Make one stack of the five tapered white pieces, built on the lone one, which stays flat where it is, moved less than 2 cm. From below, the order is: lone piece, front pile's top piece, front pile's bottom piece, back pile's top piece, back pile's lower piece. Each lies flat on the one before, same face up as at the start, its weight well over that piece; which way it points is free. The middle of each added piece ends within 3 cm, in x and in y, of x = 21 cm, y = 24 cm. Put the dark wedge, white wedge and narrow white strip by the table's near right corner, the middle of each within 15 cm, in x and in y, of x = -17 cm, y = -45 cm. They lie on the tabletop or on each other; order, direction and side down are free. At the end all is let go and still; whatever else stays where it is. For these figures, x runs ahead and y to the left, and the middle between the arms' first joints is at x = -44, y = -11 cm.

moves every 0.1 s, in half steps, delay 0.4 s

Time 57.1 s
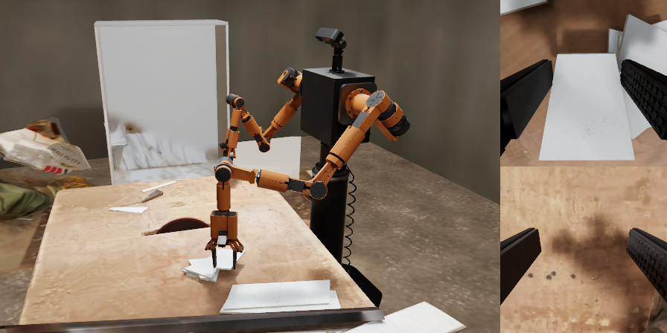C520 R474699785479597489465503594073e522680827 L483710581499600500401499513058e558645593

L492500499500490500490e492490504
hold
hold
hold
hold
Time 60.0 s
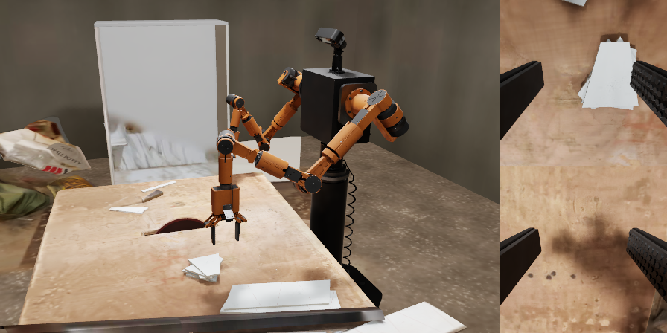C520 R474699785479597489465503594073e522679827 L484688582498600501406498466071e553640595

R492500497e498500499
R476502489497494501500e494498498
R452504480492488504500e490496498
R427508472490486505500e485492499
R409510465489482507500e477490498
R392512463486480510500e474488497
R379514463484480514500e474486497
R372516466484482515500e470484495
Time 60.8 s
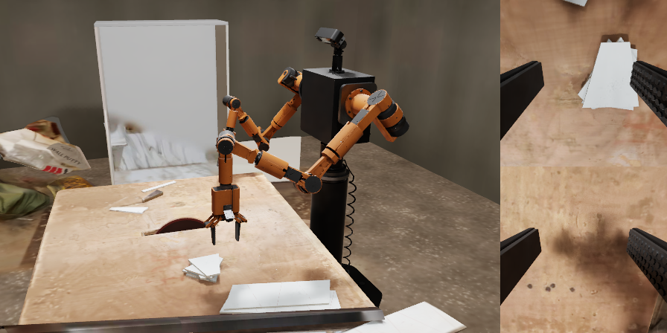C520 R467700782479596484459506591073e521679827 L484688582498600501406498466071e553640595

R365518473486482516500e468482495
R365520479487484519500e466480494
R368520488486488521500e470482495
R375522497489492519500e471482498
R383524505493496519500e472480496
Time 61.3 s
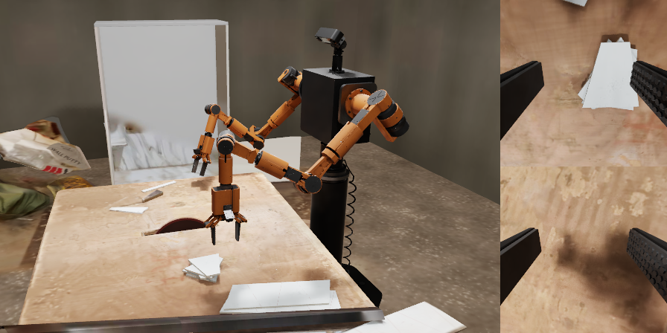C520 R436704773473591468441511580073e514675826 L484688582498600501406498466071e553640595

R396522511495498519500e475482497
R414522516498498518500e480486497
R432520518500500513500e482488498
R450514516499502508500e485488499
R469506510500500506500e492494499
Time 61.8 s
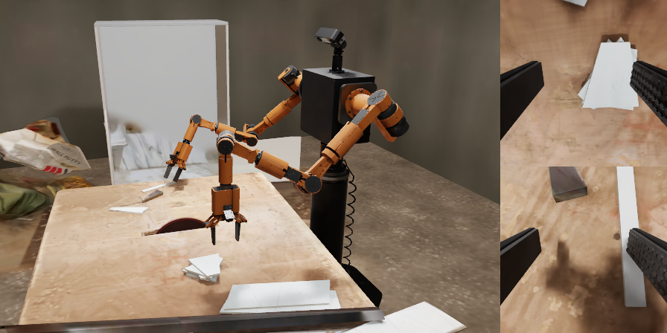C520 R406710771462582457433507574073e507671825 L484688582498600501406498466071e553640595

R488502504e498498499
hold
hold
hold
hold
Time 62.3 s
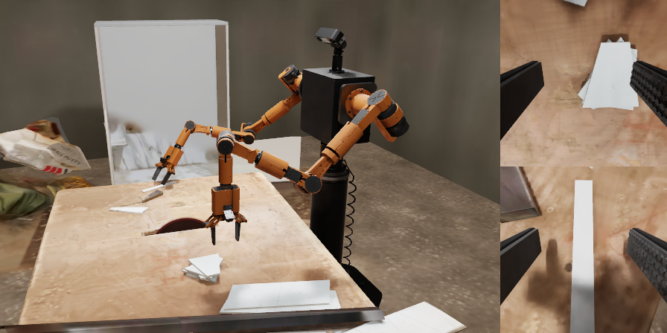C520 R390715775453577456432500573073e503668824 L484688582498600501406498466071e553640595

R504504501500502500469
R506508500500502500469
R504518499500500500477
R502524501
R501514503500500500494
R501500503500500500492
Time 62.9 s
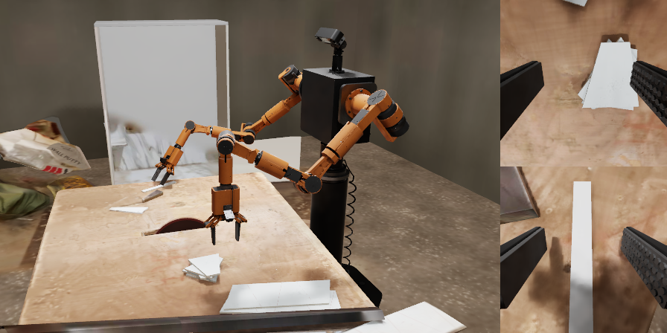C520 R390715775453577456432500573055e503668824 L484688582498600501406498466071e553640595

R502498501500500500483
R502498501500500500489
R502500501500500500478
R500500500500500500485
R500486500500500500487
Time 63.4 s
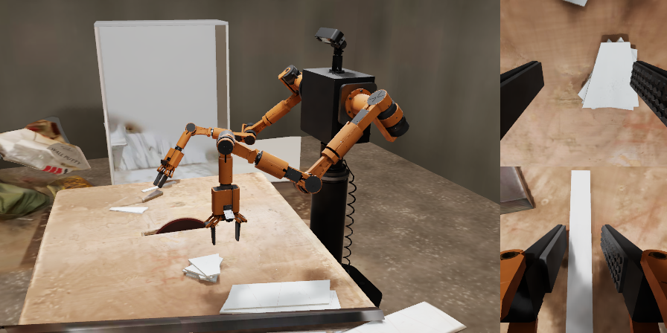C520 R390718775452576456432500573030e504669825 L484688582498600501406499466071e553640595

R500472500500500500487
R524448498500500500487
R547426494
R531454496
R508490501
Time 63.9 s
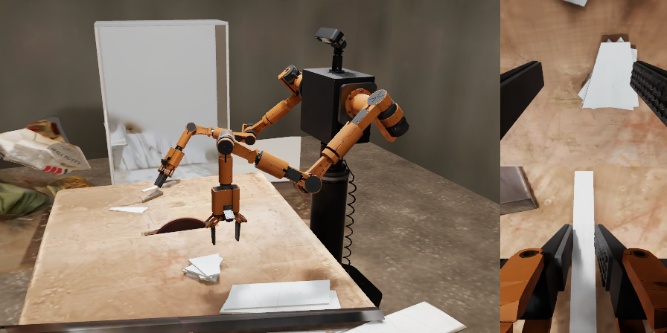C520 R391716775453576456432500573019e505669825 L484688582498600501406499466071e553640595

hold
hold
hold
hold
R511504498e507504505
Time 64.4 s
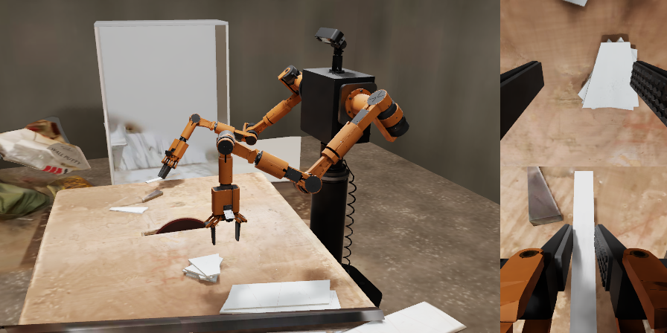C520 R396705774452576456432500573019e506670827 L484688582498600501406499466071e553640595

R543512494502490501490e527516518
R589524490504478501490e554528534
R635532481504468501490e582536551
R676536472504458501490e602538565
R712536466504450501490e615532571
R740530466503446499490e623520577
R755520467501444496490e620508575
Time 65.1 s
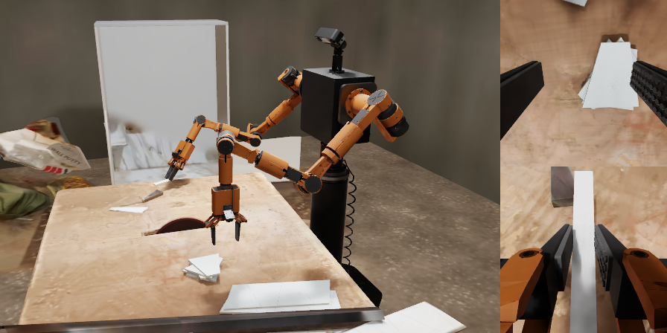C520 R409708772456576452424498566020e514674832 L484688582498600501406499466071e553640595

R751510470499446496490e609496569
R727500478498452493490e595490560
R681494489498462493490e569488544
R608494495497478497490e544490526
R543498499499492497490e519496511
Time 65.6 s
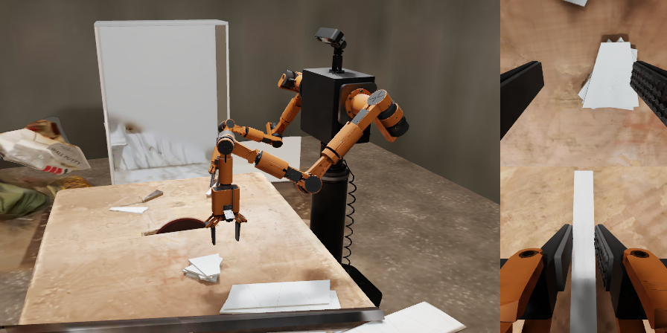C520 R467714763482577438403496524020e542679849 L484688582498600501406499466071e553640595

R509500499
hold
hold
hold
R500512500
